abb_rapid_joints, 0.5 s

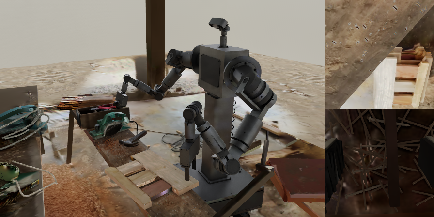R joints 110 -50 -60 -87 24 105 -22, 516 -659 69, 31 4 -95, 12 -99 0, 50. L joints 50 59 -76 -109 -43 144 -1, 408 548 177, -5 3 -100, -68 -73 1, 96. Camera 939 1617 935, -32 -88 -34, -94 34 0
T_ROB_R: MoveAbsJ [109.7,-50.2,-59.6,-86.8,24.2,105.3,-21.9], vmax, fine, tool0;
T_ROB_R: g_MoveTo 49.9;
T_ROB_L: MoveAbsJ [50.3,59.4,-76.3,-109.4,-43.3,144.0,-0.6], vmax, fine, tool0;
T_ROB_L: g_MoveTo 96.0;

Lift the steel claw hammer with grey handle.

T_ROB_R: MoveAbsJ [118.7,-45.9,-61.5,-91.8,25.2,118.7,-20.2], vmax, fine, tool0;
T_ROB_R: g_MoveTo 50.2;
